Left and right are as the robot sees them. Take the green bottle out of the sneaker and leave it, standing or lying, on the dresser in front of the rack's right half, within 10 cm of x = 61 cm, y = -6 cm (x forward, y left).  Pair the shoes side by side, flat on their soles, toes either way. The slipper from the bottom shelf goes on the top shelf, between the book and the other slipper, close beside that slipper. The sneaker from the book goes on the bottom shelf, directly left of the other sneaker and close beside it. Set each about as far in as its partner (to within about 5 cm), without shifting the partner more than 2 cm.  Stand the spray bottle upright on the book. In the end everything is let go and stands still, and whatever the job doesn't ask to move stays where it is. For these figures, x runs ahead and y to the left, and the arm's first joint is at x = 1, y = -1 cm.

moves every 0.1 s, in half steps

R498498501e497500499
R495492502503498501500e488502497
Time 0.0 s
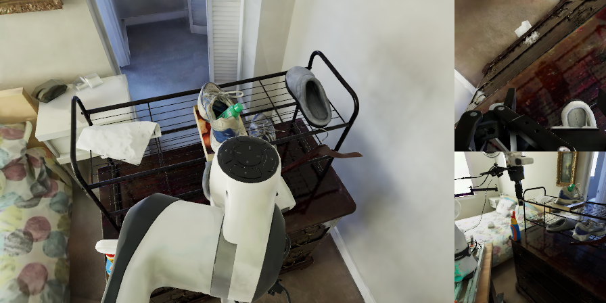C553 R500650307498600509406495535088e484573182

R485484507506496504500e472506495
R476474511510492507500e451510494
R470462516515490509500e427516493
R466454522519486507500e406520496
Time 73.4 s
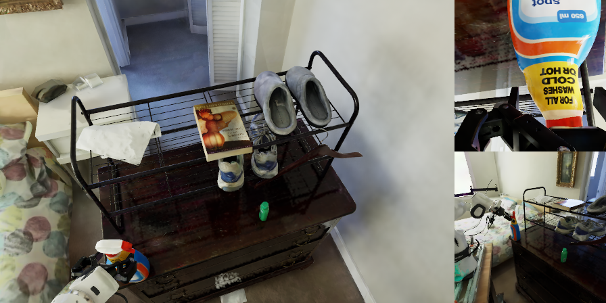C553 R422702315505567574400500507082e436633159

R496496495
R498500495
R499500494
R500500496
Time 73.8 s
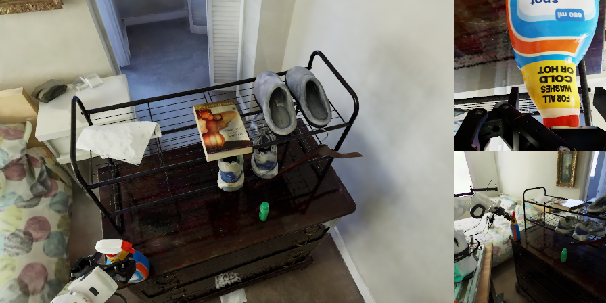C553 R422702315505566575400501506082e436633159

R502500495
R503500497
R504500498
R505500498
R505500498
R504500498
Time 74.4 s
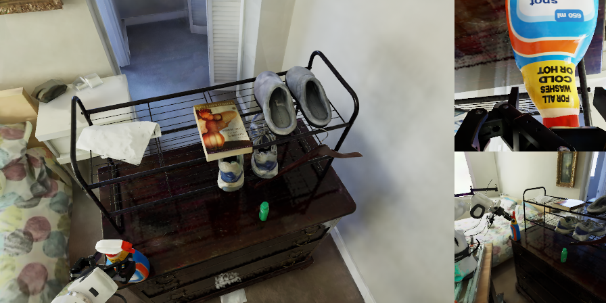C553 R422702315505566575400500506082e436633159

hold
hold
hold
R500502500498500501460
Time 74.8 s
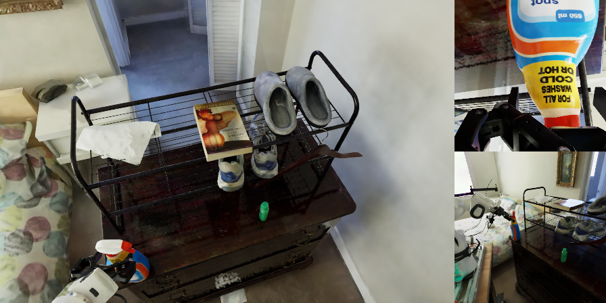C553 R422702315505567575400500506081e436632159

R500500500498500501460
R500500500498500501460
R500500500500500500460
R500500500500500500460
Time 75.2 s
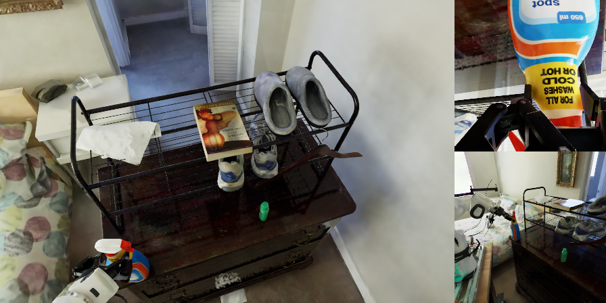C553 R422702314505567574400500506055e436632159

R498500501500500500460
R498500501500500500460
R498500501500500500460
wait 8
R502478504
R502458505
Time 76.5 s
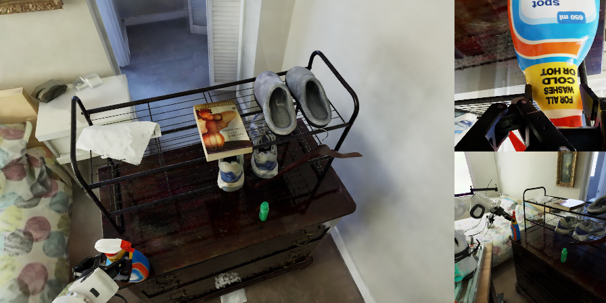C553 R422702314505567574400501506054e436632159

R513420514
R523382522
R543352533
R559340539
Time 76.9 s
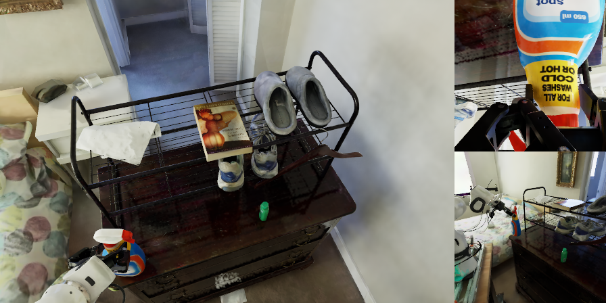C553 R424689318505568573400501506053e438627159

R569340541
R574344543
R573346544
R571346545
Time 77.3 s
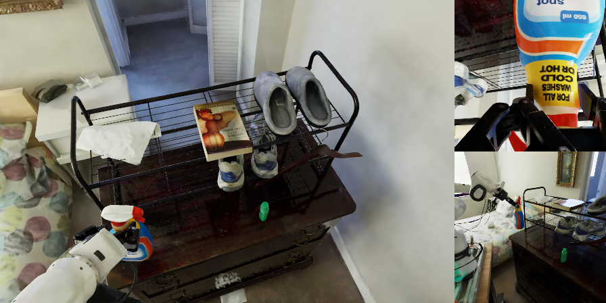C553 R434668323504568573400500506052e439619161

R569344550
R570342554
R568340559
R564338563
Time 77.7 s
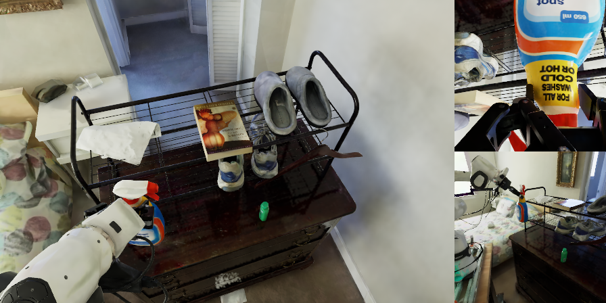C553 R445650329504569573400500506052e438613165

R541374552
R542374555
R546372558
R558358570
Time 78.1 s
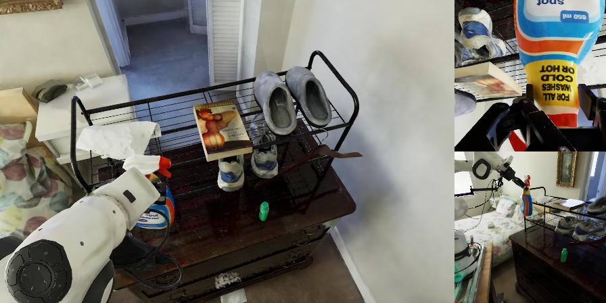C553 R453636336504569573400500506052e436607173

R544380559
R549376566
R540392561
R538398560
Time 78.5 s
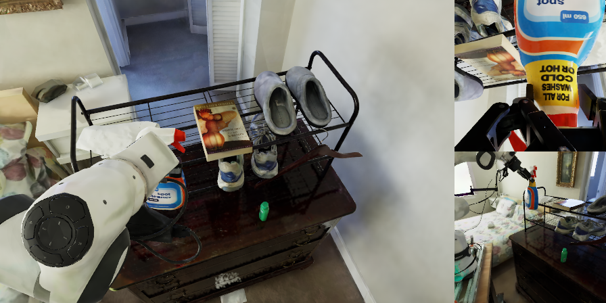C553 R461624343504568573400500506052e435600181

R524416544
R511436530
R501450517
R495456509
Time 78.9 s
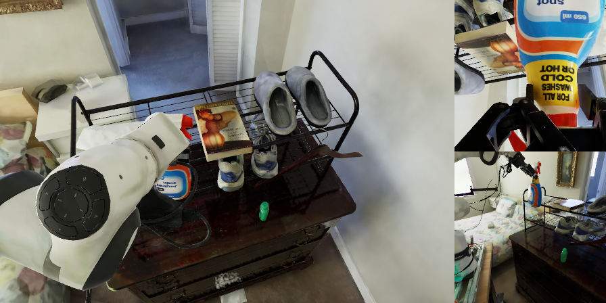C553 R463620347503569573400499506052e436596186

R496456506
R498456505505502498490
R500460504
R502470504
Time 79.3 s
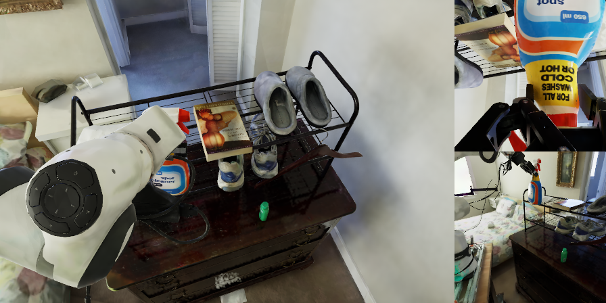C553 R463616348503567574400500505052e436595186

R504484500
R504496498
R503502497
R501504497
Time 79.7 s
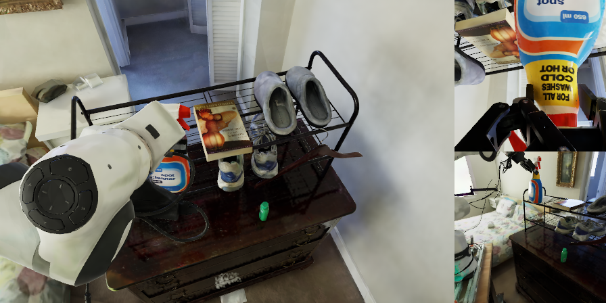C553 R463614348504567574400500506052e435596187

R499504498
R500506500
R502506499
R502506499
R516492515
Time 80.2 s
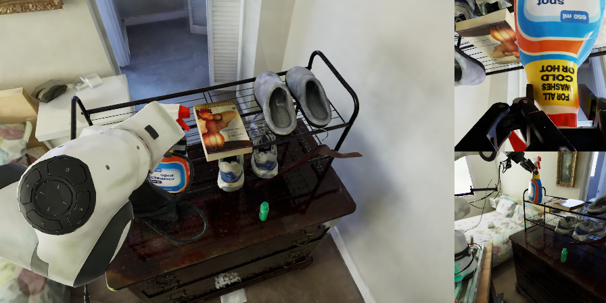C553 R463614348505567574400500507052e435596187

R527478530
R541464552500500496490
R547452571
R549446583500496496490
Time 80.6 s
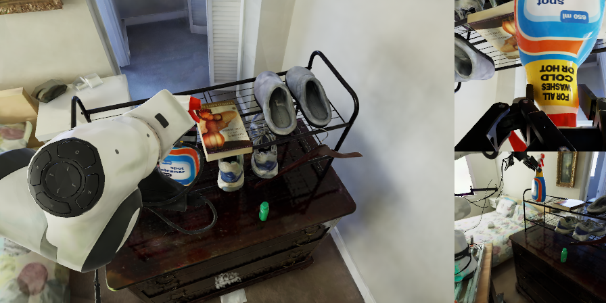C553 R469610352509566574401502510052e434594192

R533458573498494496490
R531466578498492496490
R529472584500492496490
R533472593500492496490
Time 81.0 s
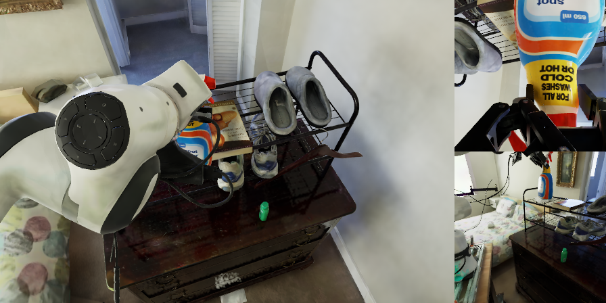C553 R476607361511567573401504511052e436589203

R527476580503492497490
R530476587504492498490
R533480593504492498490
R537480602504492498490
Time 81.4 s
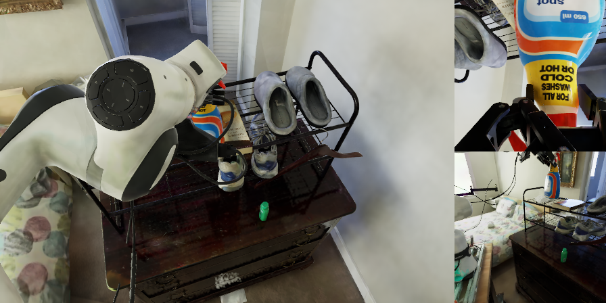C553 R482606371512568572401506511052e439585213

R528482586506492499490
R529482590506490499490
R528484592507490501490
R531486602505490502490
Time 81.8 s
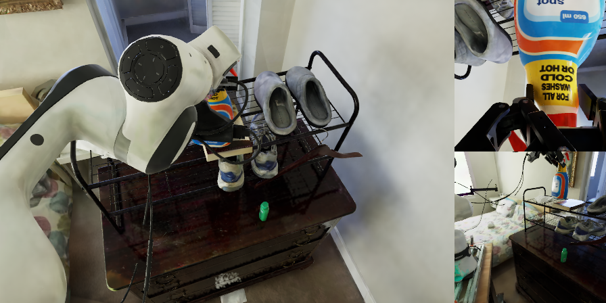C553 R488607381513568572401507511052e443581223

R523482584505492502490
R520492579507492501490
R514496570508490503490
R508504567510490502490
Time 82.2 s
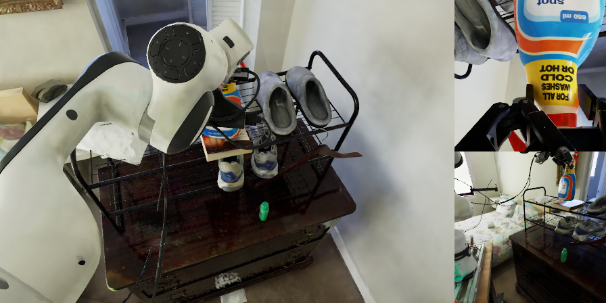C553 R493610390513569571401507511052e448579232

R501496550507490501490
R495498537507492501490
R488496527509492500490
R484498523509492500490
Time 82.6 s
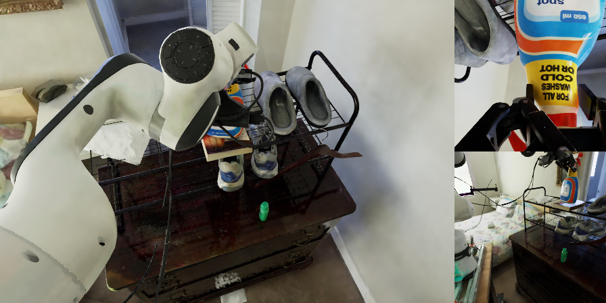C553 R494614393513569571401507511052e451578236

R485500520509492500490e529484500
R488498517509492500490e528484498
R491500515510492502490
R492500512507492501490
